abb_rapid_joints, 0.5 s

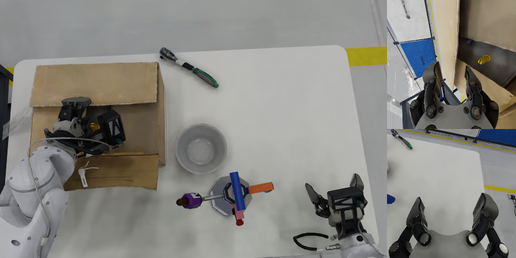R joints -100 -66 92 -104 -74 0 -1, 374 -327 92, 94 8 -34, 13 -99 11, 109. L joints 48 -53 -67 -100 120 -43 -27, 559 254 197, 78 -14 -61, -62 -3 -78, 51. Camera 302 16 970, 24 -2 -97, -6 -100 0
T_ROB_R: MoveAbsJ [-99.7,-66.3,91.7,-104.3,-74.4,-0.5,-1.2], vmax, fine, tool0;
T_ROB_R: g_MoveTo 108.8;
T_ROB_L: MoveAbsJ [48.4,-53.4,-66.9,-100.3,120.3,-43.1,-27.1], vmax, fine, tool0;
T_ROB_L: g_MoveTo 51.1;

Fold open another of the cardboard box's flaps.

T_ROB_L: MoveAbsJ [46.1,-55.3,-61.8,-99.9,119.4,-42.6,-34.5], vmax, fine, tool0;
T_ROB_L: g_MoveTo 50.3;
